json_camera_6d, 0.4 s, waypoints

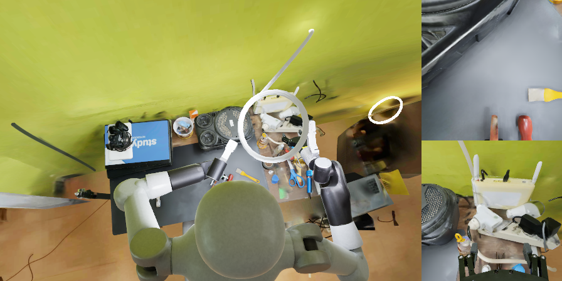R 366 -26 1226, -18 -55 81, 98 -20 8, 69. L 41 171 1346, 8 20 98, 89 43 -16, 12. Camera 1360, -2 -34 -94
{"right": {"position": [0.366, -0.026, 1.226], "rotation": [-0.123, -0.809, -0.574, 0.976, -0.203, 0.077], "gripper": 0.069}, "left": {"position": [0.041, 0.171, 1.346], "rotation": [0.454, -0.879, 0.147, 0.887, 0.432, -0.163], "gripper": 0.012}}

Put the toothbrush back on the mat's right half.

{"right": {"position": [0.366, -0.026, 1.226], "rotation": [-0.124, -0.809, -0.574, 0.976, -0.203, 0.076], "gripper": 0.069}, "left": {"position": [0.041, 0.176, 1.359], "rotation": [0.449, -0.881, 0.149, 0.890, 0.426, -0.162], "gripper": 0.000}}
